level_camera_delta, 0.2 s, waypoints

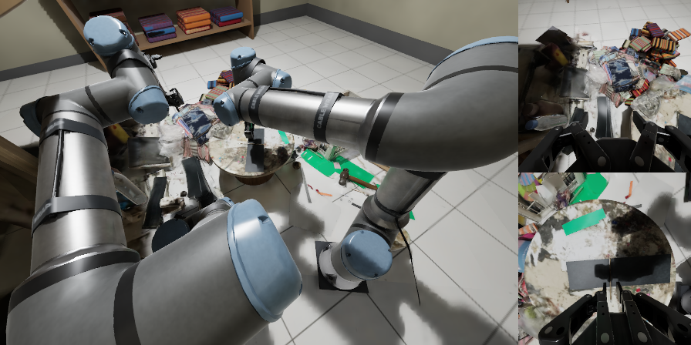R -54 531 559, 0 100 0, -8 0 -100, 23. L -352 387 543, -20 88 44, 92 1 39, 88. Camera 578, -3 82 57, 100 4 0

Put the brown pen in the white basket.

R500521500500500500501 L500500500
